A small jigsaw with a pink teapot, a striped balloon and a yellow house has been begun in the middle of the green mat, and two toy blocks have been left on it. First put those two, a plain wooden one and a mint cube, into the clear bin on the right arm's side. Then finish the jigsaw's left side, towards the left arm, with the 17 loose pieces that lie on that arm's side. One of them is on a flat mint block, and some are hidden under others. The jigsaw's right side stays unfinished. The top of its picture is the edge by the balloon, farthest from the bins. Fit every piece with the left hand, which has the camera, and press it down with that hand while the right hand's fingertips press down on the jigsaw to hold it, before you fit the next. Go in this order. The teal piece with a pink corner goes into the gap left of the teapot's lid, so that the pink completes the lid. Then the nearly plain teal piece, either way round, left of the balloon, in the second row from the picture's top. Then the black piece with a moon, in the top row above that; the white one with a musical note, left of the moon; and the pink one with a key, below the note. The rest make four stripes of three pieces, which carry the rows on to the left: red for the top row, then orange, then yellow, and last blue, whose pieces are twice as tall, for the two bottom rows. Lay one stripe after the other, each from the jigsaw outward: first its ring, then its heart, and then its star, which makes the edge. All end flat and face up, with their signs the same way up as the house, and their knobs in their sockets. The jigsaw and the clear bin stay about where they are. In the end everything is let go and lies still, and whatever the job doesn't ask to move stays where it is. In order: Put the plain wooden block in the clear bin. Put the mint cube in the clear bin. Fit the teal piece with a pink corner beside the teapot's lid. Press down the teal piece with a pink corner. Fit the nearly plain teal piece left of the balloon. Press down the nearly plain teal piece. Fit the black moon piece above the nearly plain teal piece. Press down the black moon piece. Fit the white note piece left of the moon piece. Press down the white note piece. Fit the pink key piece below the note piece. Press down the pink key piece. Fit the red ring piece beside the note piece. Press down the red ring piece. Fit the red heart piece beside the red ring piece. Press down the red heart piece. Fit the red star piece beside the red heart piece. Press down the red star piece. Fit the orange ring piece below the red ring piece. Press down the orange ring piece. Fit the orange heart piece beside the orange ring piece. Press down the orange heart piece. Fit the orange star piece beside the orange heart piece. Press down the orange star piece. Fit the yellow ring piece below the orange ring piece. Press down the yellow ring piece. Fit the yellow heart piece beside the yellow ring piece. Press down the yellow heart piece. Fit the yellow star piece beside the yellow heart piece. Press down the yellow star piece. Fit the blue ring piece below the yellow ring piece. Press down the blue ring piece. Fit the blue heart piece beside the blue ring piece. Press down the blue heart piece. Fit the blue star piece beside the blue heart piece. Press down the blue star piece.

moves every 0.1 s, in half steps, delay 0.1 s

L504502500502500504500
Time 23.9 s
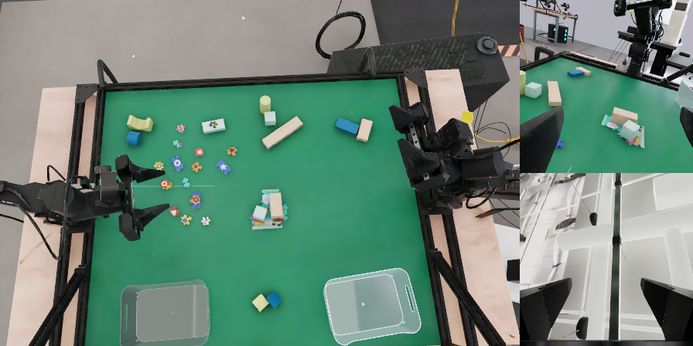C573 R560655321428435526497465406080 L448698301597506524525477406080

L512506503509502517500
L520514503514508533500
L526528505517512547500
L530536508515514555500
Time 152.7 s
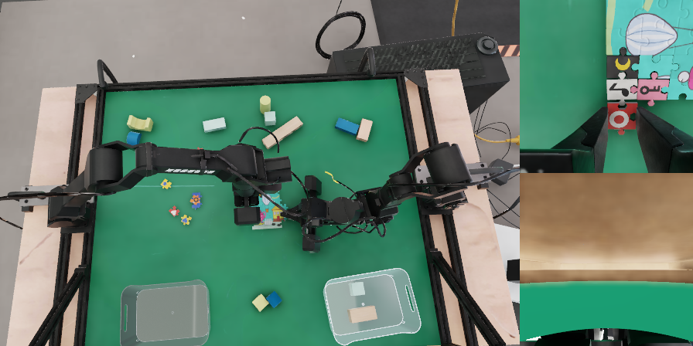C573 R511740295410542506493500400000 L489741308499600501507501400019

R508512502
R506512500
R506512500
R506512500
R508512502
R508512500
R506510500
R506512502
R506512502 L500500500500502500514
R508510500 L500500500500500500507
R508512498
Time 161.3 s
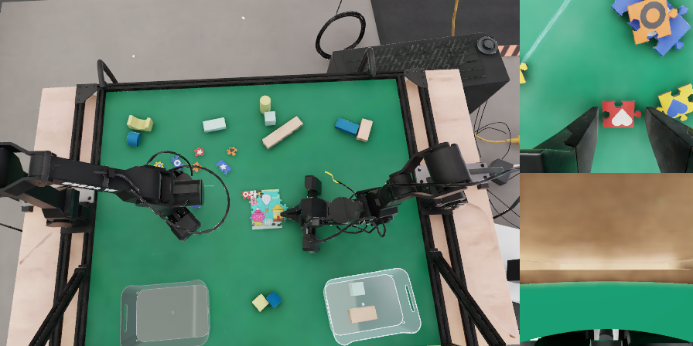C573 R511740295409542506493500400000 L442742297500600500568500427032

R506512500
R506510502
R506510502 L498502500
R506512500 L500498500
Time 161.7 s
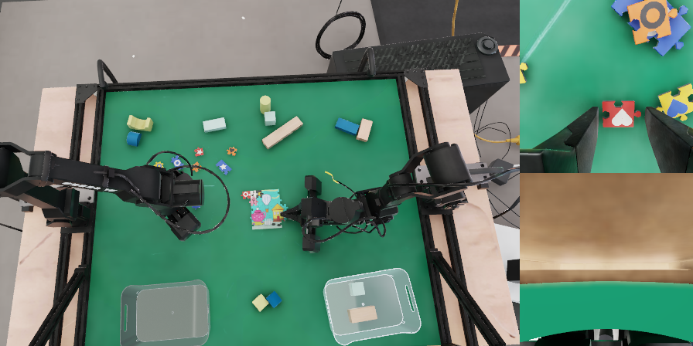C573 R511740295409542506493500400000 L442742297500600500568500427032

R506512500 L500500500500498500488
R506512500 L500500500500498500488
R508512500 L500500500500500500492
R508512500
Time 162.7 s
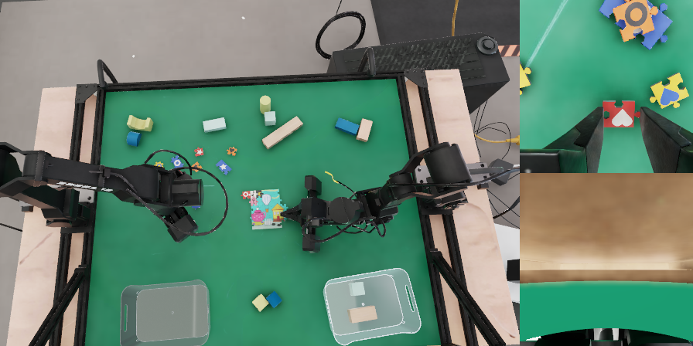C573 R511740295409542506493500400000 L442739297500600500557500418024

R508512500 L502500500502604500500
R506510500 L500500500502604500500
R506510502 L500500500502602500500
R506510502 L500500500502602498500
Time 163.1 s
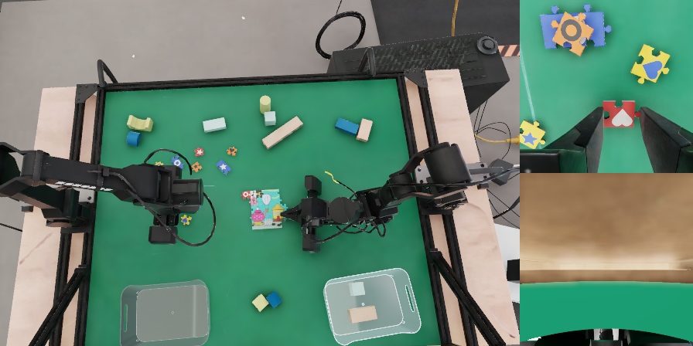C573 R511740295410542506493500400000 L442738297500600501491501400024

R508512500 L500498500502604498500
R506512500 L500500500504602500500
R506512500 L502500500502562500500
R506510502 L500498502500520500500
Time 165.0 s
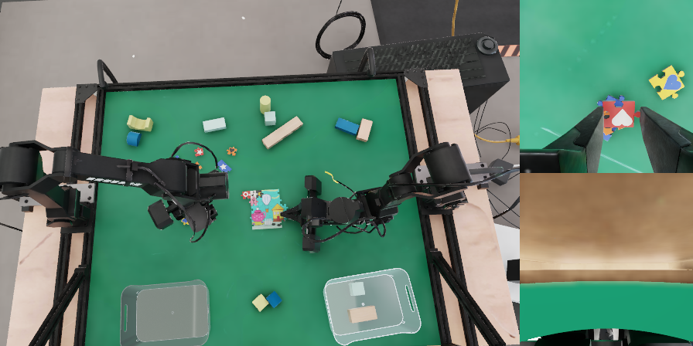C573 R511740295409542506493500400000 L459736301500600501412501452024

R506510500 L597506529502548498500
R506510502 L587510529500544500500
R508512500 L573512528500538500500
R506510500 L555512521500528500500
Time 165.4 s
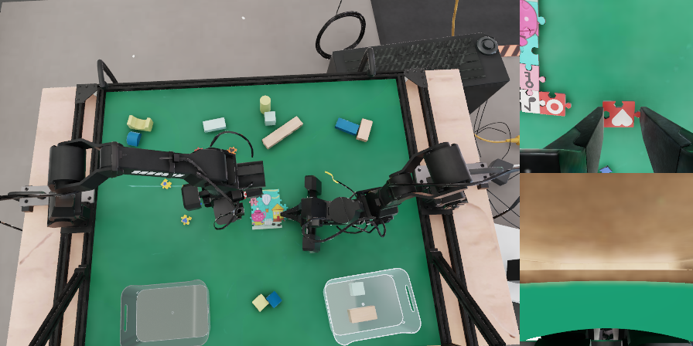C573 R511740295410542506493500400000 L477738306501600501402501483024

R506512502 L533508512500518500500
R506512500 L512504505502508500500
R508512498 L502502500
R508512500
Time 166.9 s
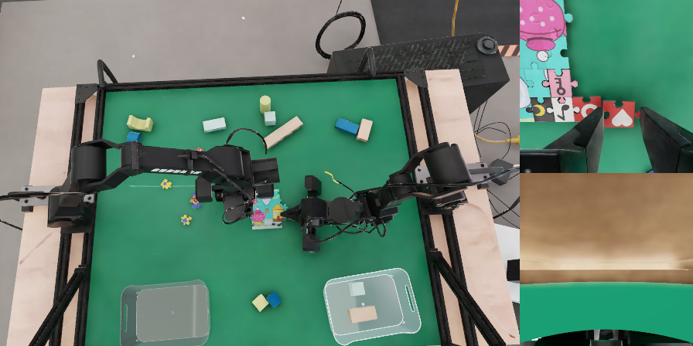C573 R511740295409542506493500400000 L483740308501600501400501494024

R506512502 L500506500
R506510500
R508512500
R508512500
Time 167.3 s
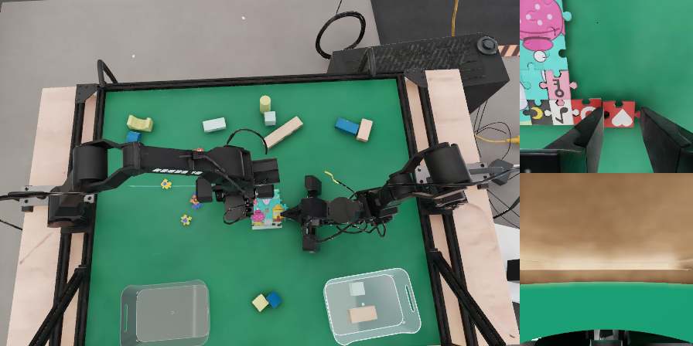C573 R511740295409542506493500400000 L483741308501600501400501494025

R506510500
R506510500
R506512500
R506512502
R506510502
R508512500
R506512500 L500498500500502500500
R506510502 L500496498500504500500
R506510502
R508512500
R508512500
R506512500
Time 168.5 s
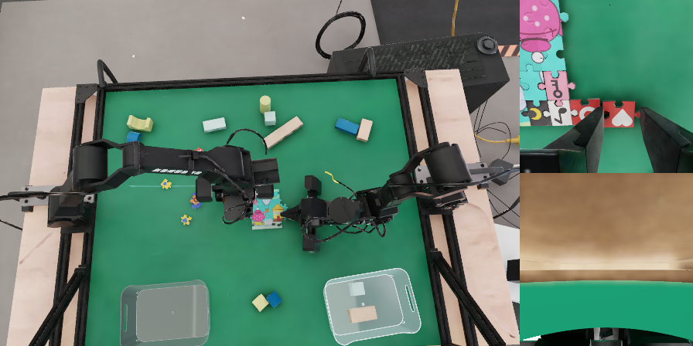C573 R511740295410542506493500400000 L483741308500600501400500495025

R506510500
R506510502
R508512502
R506512500
R506512500 L500500500500500500514
R506510500 L500498500500500500508
R508512502 L500500500
R508514500
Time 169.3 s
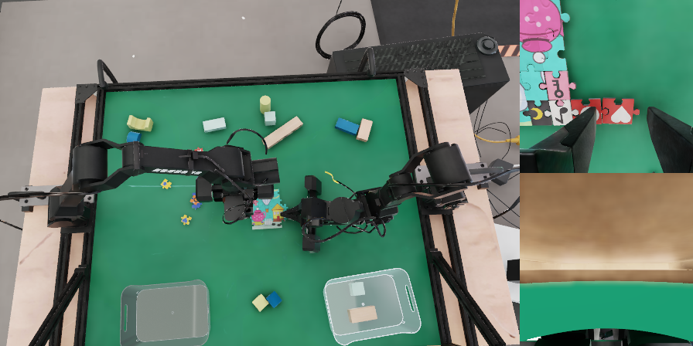C573 R511740295409542506493500400000 L483741308500600501400500495034

R506510500
R506512500
R508512500
R508512502 L502498500
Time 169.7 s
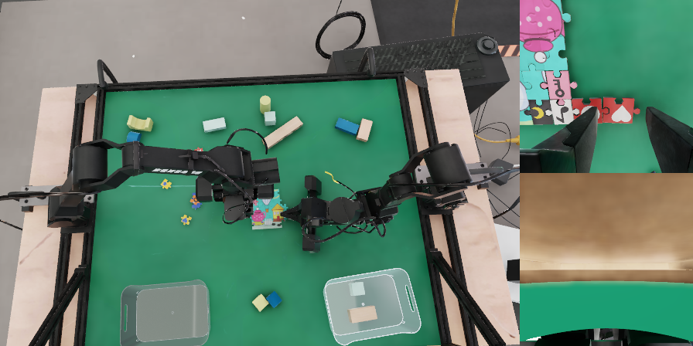C573 R511740295409542506493500400000 L483741308500600501400500495033

R506512502 L502494500
R506512500 L504496500500500500467
R506512498 L506498500500500500467
R508512500 L504502500500500500480
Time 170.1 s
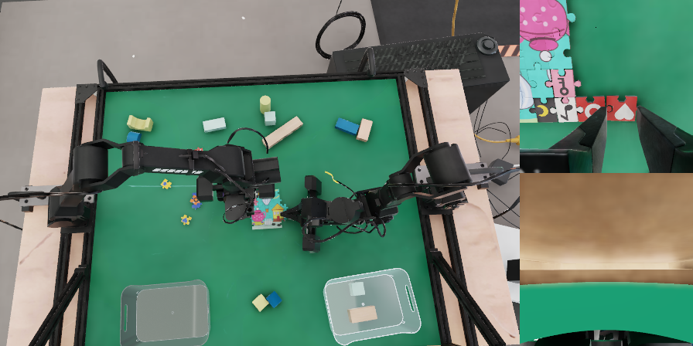C573 R511740295409542506493500400000 L484740308501600501400501495020

R508512500 L500508500
R508512500 L496510500
R506512500 L496510500
R506510500 L496512500
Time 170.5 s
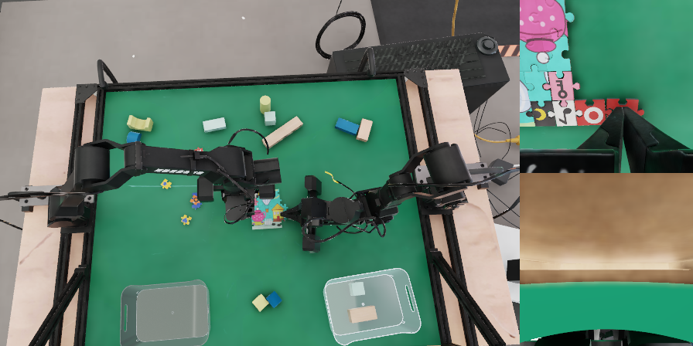C573 R511740295409542506493500400000 L484741308500600501400500495000

R508512500 L496510500
R506512502 L496508500
R506512500 L498508498
R506512500 L498506498
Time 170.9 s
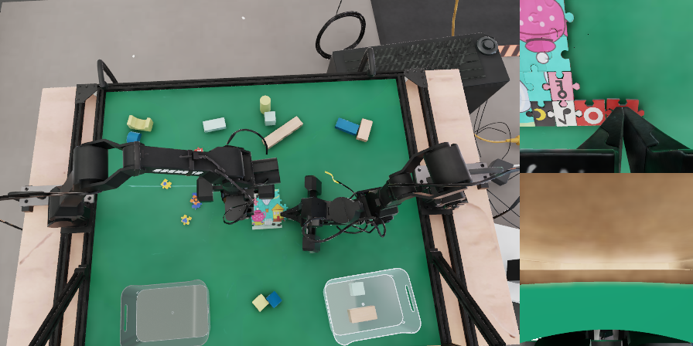C573 R511740295409542506493500400000 L484741308501600501400501495000

R508510500 L498506500
R508512500 L496508500
R506512500 L498506500
R506510500 L496506500
R506512500 L498506500
R506512502 L500498500
R508512502 L502490500
R508512502 L498480500500500502535
R508512500 L498470500500500500535
R506512502 L496480500500500500527
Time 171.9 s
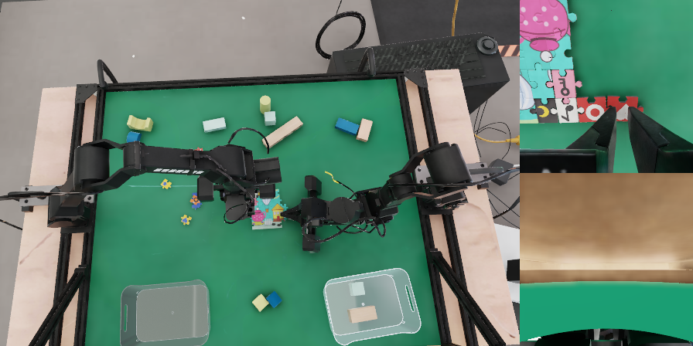C573 R511740295409542506493500400000 L484740308500600501400500495008

R506512502 L498494500500500500507
R506512500
R508512500
R508512500
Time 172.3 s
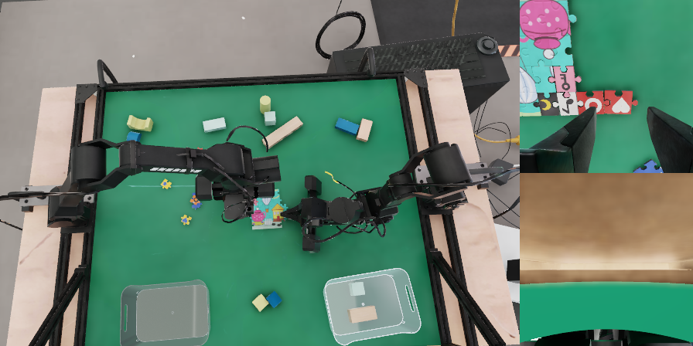C573 R511740295409542506493500400000 L483737308500600501400500495035

R506512500
R506512502
R506512500
R508510502 L489500523500496500500
R508512500 L454500578500490500500
R506510500 L409504629500482500500
R506512500 L374510647500476500500
R506512502 L369512623500478500500
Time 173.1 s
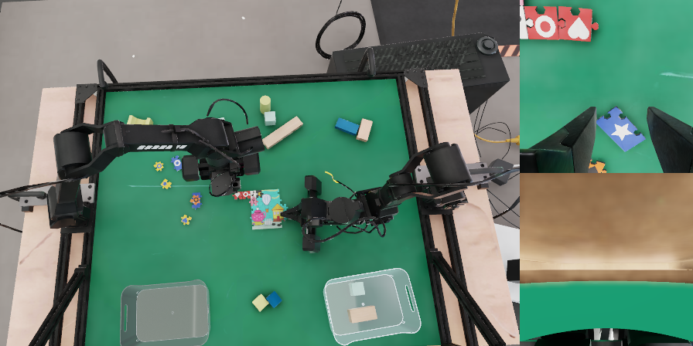C573 R511740295409542506493500400000 L471738326500600501401500486035

R506512502 L406508573502486500500
R508512500 L458502528
R508512500 L494500506
R506510500
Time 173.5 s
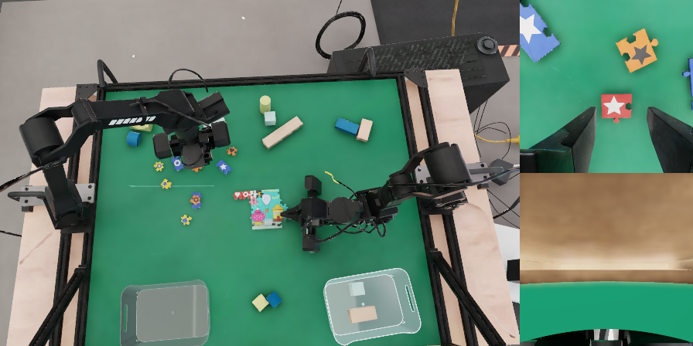C573 R511740295409542506493500400000 L455739338500600501402500479035

R506512502
R506510502
R508512500
R506512502
R506512500
R506510500
R508512502
R508512500
R506512500
R506512500
R506512502 L500504500
R508512500 L502508500
R508512500 L500510500
R506510500 L500510500
R506512500 L502510500500498500500
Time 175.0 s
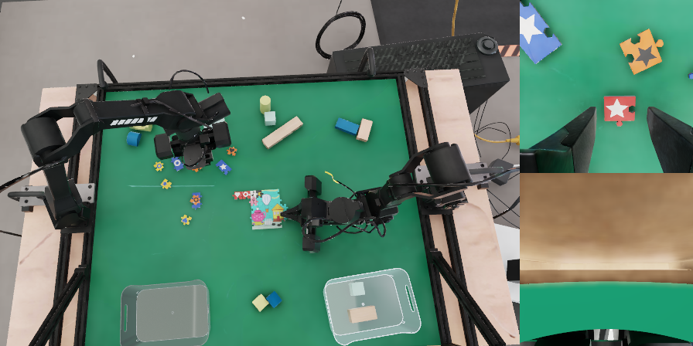C573 R511740295409542506493500400000 L456740339500600501402500479035

R506512500 L500510500
R508512500 L500510498
R508512500 L500510498
R506512500 L502506500
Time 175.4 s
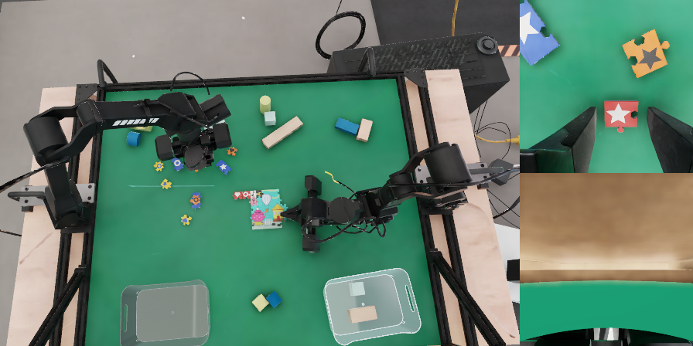C573 R511740295410542506493500400000 L456742339500600501403501478035

R506512500
R508512502
R506510500
R506512502
R506512500
R508512502
R508512500
R508512500 L498502500
R506512500 L500500500
R506510502 L500500500498500500481
R506512500 L500500502500500500481
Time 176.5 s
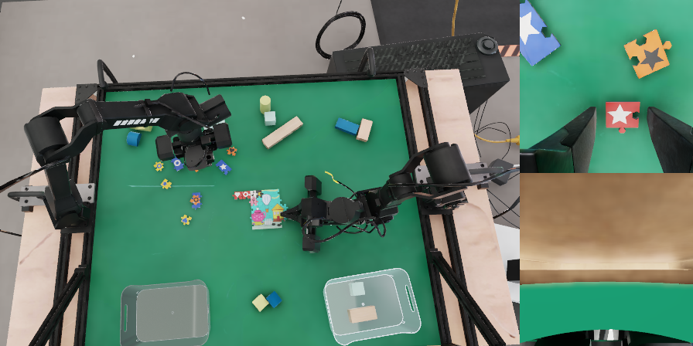C573 R511740295409542506493500400000 L456742339500600502403501478031

R506512498 L500502500500500500488
R508512500 L498502500500500500495
R508512502 L498504498500500500495
R506512502 L500502500500500500495
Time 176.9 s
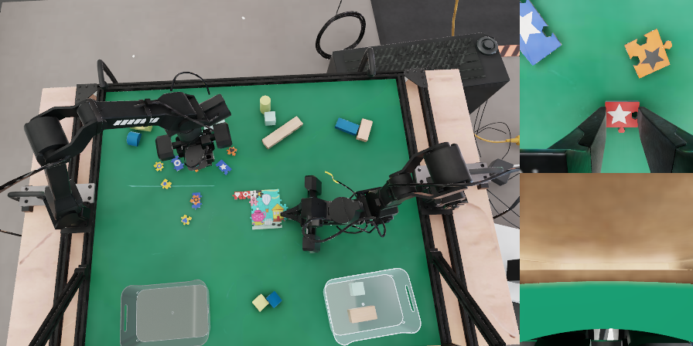C573 R511740295409542506493500400000 L456742339501600501403501477021

R506510502 L500482500498484500505
R506510498 L500466500498468500500
R508512500 L500474502498432500500
R508512502 L500488500498404500500
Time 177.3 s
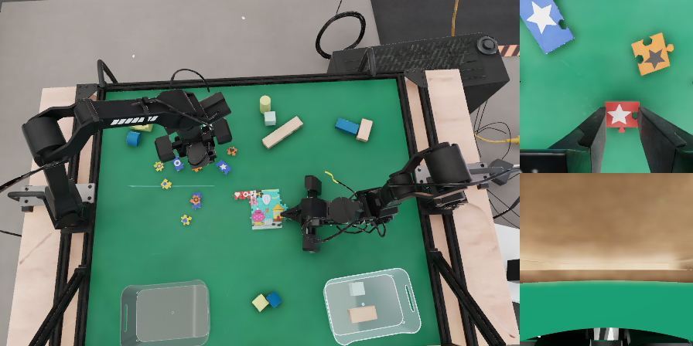C573 R511740295410542506493500400000 L456739339500600501407500462021

R506510502 L502500500498390498500
R506512502 L502498500498392498500
R506512500 L500500500498394500500
R508512500 L502498500498392500500
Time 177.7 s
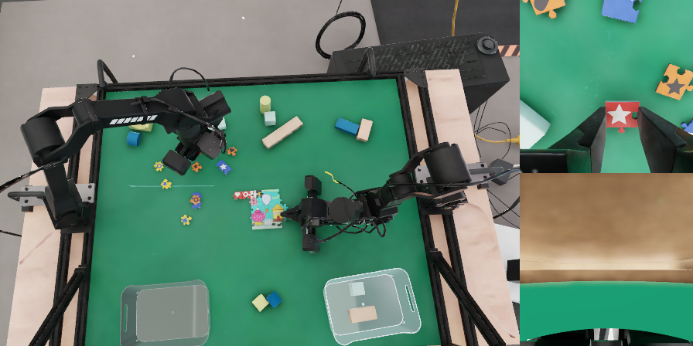C573 R511740295409542506493500400000 L456738338500600501456501410021

R508510500 L502498500498392500500
R506512500 L500498500498392498500
R506510500 L500498502498392498500
R506510502 L500500500496392498500
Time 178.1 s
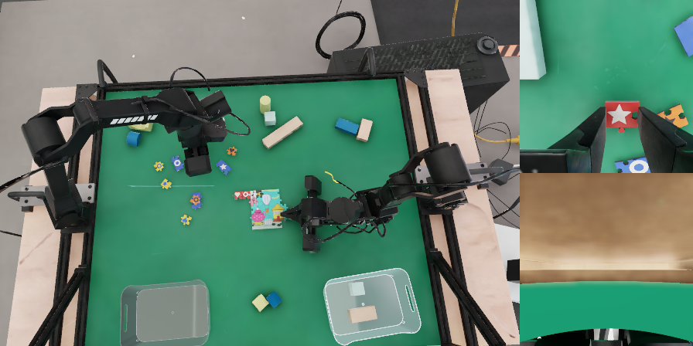C573 R511740295409542506493500400000 L456738338499600501530501405021

R506512500 L502498502498392500500
R506512502 L502498500498392500500
R508512502 L500498500498392498500
R508512502 L500500498498392498500
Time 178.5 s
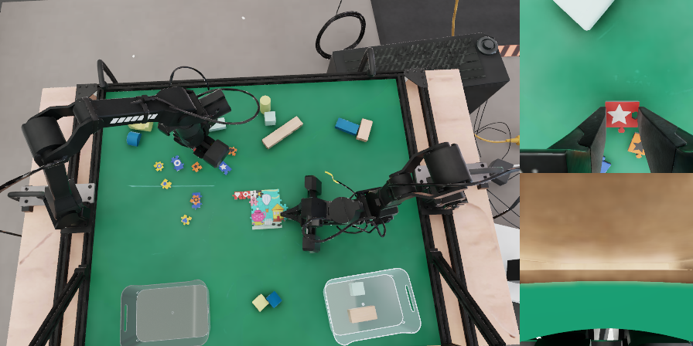C573 R511740295409542506493500400000 L456738338499600500587501451021

R506510498 L500500500498436500500
R506510500 L502496500500480500500
R506510502
R508514502
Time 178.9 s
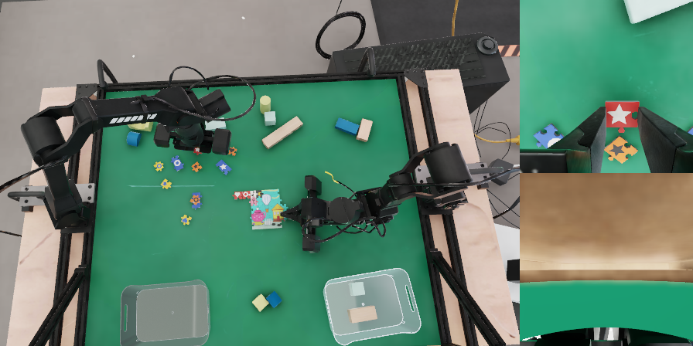C573 R511740295410542506493500400000 L457738338499600499599501486021

R506512500
R506510500
R506510500
R506510500
R506512500 L506500494498498500500
R506510502 L527500475500494500500
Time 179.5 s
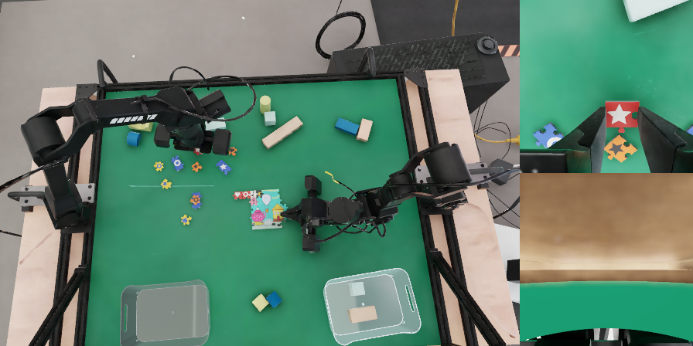C573 R511740295410542506493500400000 L457738338499600500599501487021

R508512502 L551502449498490500500
R506510500 L568504422498486500500
R506512500 L573504406498482500500
R506512500 L570504400498482500500
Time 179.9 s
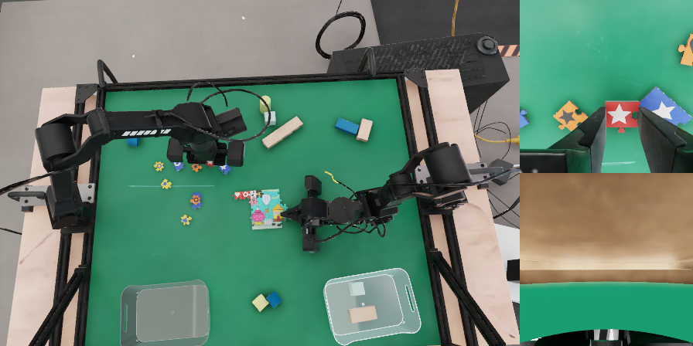C573 R511740295409542506493500400000 L467738327499600499600501494021

R506510500 L559504401498484500500
R508512502 L543506414500488500500
R506510502 L525504445500492500500
R506510502 L509502476
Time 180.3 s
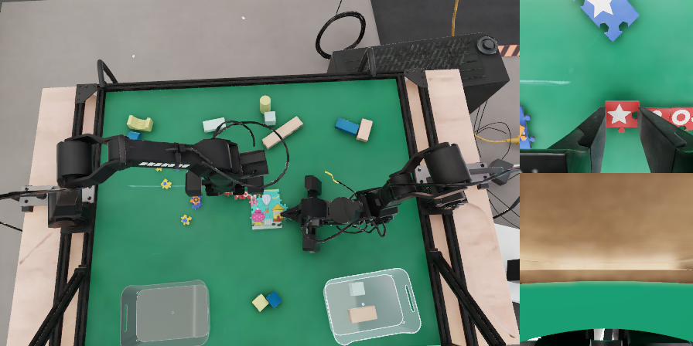C573 R511740295409542506493500400000 L477739310500600499600500504021

R506510500
R506512500
R506512500
R506510502
R506510502
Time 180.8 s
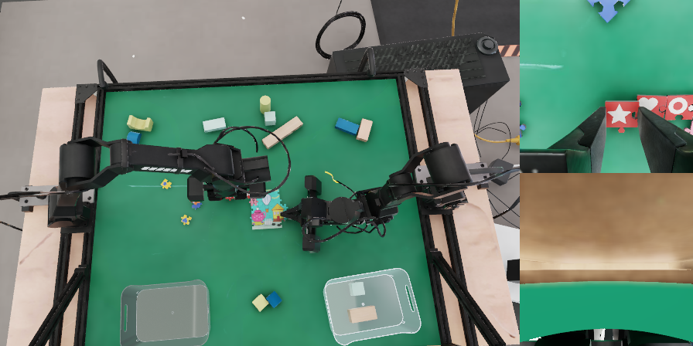C573 R511740295409542506493500400000 L479739307500600499600501505021

R506512500
R506512500
R506510500
R508512500
R506512500 L500504500
R506512500 L498508500
R508512502 L498510500
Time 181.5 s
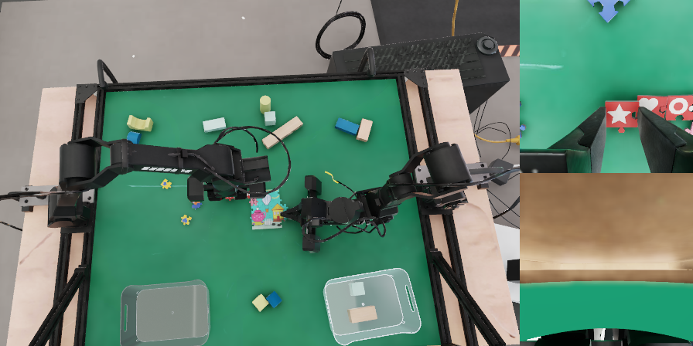C573 R511740295409542506493500400000 L478740307499600499600501505021

R506510500 L500508502
R506512500
R506512500
R508512500
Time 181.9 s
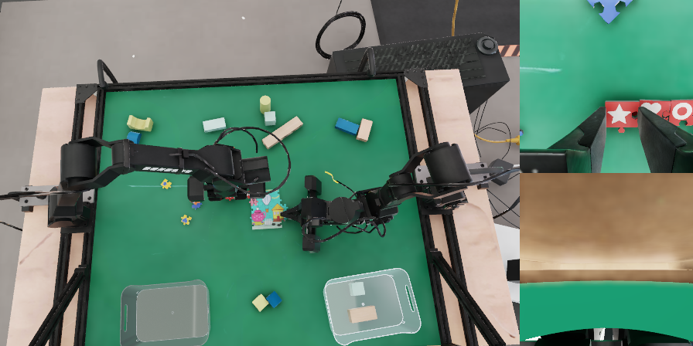C573 R511740295409542506493500400000 L478741308499600499600501505021

R508512500
R506512502
R506512500
R506510500
R508510500
R508512502
R506512502 L498500500
R506510500
R506512500
R508512500
R508512500
R506510500
R506512500
R508512500
R506512502
R506510500
R508512502 L500498500500500500514
R506510500 L500500500500500500507
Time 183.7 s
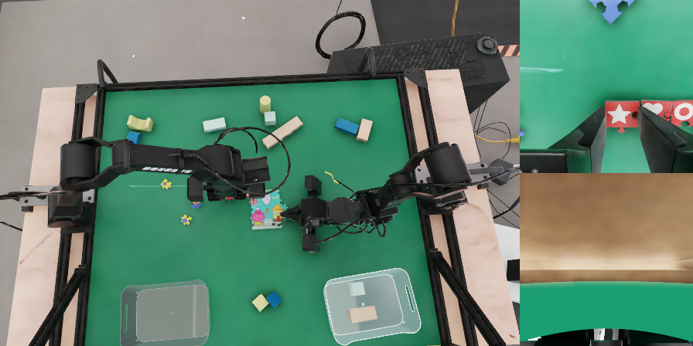C573 R511740295409542506493500400000 L478741308499600499600501505023

R506510500
R506512500
R506510500
R508510500
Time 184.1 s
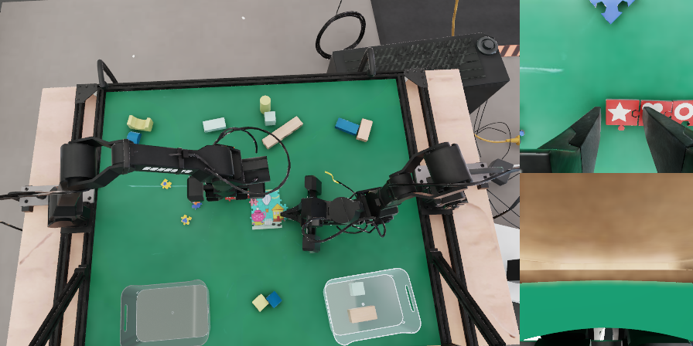C573 R511740295409542506493500400000 L478741308499600499600501505028

R506512502
R506512502 L500496500
R506512500 L500494500
R506510500 L502494498500500500472
R508512500 L504496500500500498472
R508512500 L502502500500500500484
R506510502 L498508500
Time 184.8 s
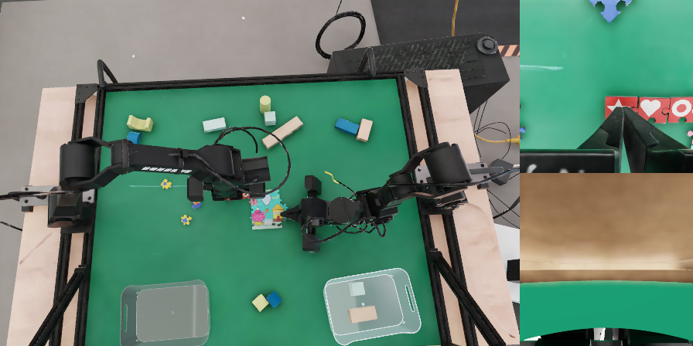C573 R511740295410542506493500400000 L478740307499600499600501505000

R506512502 L498510500
R506510500 L498510500
R508512498 L498510500
R506510500 L498508500
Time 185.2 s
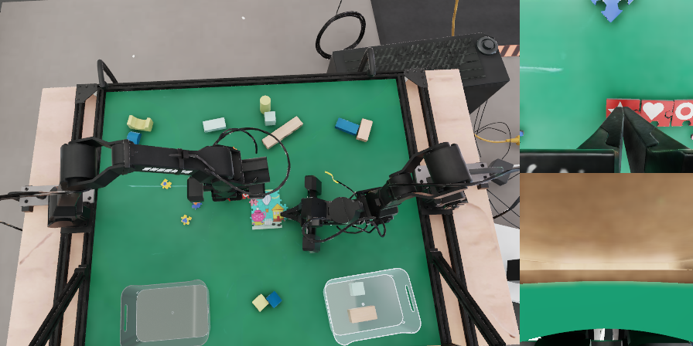C573 R511740295409542506493500400000 L478741307499600499600501505000

R506510500 L498506500
R506510502 L498506500
R506512500 L498506500
R506512500 L498506502
R508512502 L498506500
